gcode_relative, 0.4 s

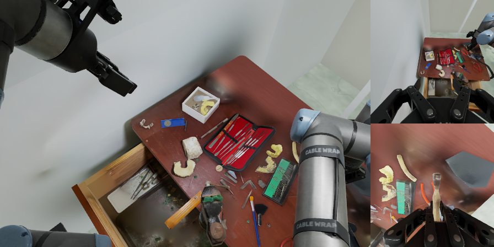R 736 -43 59, -19 -10 -98, 45 -89 0, 22. L 372 368 437, 48 2 -88, 2 -100 -1, 88. Camera 222 0 851, 35 41 -84, 76 -66 0

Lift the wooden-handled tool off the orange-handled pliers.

T1 G91 G1 X20.7 Y-10.7 Z-0.1 A0.1 B0.0 C10.5 S0.0
